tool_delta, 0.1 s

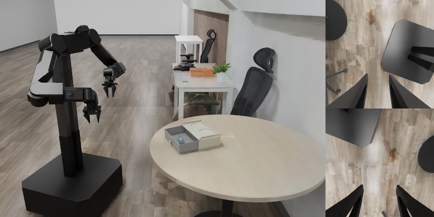R -426 682 1637, 2 99 11, 100 -3 4, 51. L -374 619 1955, 5 95 -32, -100 7 2, 34. Base. Camera 799, 0 34 94, 100 0 0

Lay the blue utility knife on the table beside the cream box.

R500500500500500500501 L500500500500500500501 B510499502
